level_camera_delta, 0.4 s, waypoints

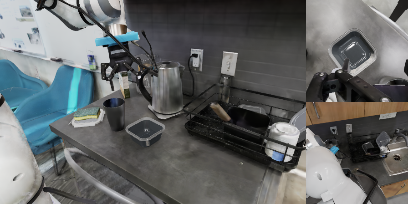R -113 289 665, 12 91 -39, -99 9 -9, 88. Camera 506, -2 46 89, 100 5 0

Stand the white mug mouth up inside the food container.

R607476433532549499501
